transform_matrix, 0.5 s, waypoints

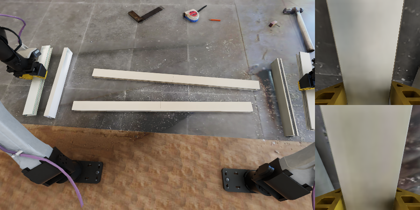R 345 -577 50, -3 3 -100, -18 -98 -2, 40. L 370 560 46, -1 -1 -100, 12 -99 1, 40. Camera 51 1 566, 37 4 -93, 5 -100 -3
right matrix: 0.983 -0.182 -0.025 0.345 -0.181 -0.983 0.027 -0.577 -0.030 -0.022 -0.999 0.050; gripper: 0.040
left matrix: 0.992 0.124 -0.011 0.370 0.124 -0.992 -0.010 0.560 -0.012 0.008 -1.000 0.046; gripper: 0.040

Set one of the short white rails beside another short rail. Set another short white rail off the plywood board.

right matrix: 0.985 -0.173 -0.004 0.347 -0.173 -0.985 0.006 -0.589 -0.005 -0.005 -1.000 0.044; gripper: 0.020
left matrix: 0.992 0.125 -0.011 0.368 0.125 -0.992 0.000 0.565 -0.011 -0.002 -1.000 0.045; gripper: 0.020
